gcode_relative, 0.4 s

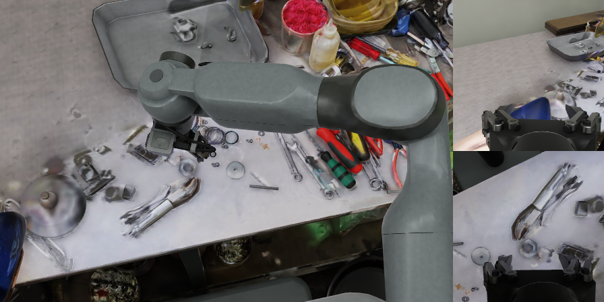R 495 22 71, 0 1 -100, 40 92 1, 80. L 303 456 253, 77 -30 -56, -38 -93 -2, 89. Camera 91 14 1166, 34 -7 -94, -22 -98 0

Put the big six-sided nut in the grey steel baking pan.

T1 G91 G1 X-5.9 Y-7.4 Z-26.0 A0.0 B0.0 C0.0 S48.6
